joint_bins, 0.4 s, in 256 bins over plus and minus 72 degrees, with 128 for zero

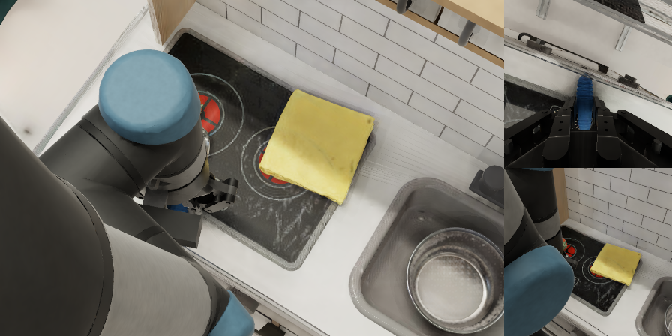R joints -192 -81 160 -169 -90 147, 263 79 79, 0 0 -100, -35 94 0, 21. Camera 74 -132 962, 28 18 -94, 53 -85 0

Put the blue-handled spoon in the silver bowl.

127 111 125 148 128 127 1
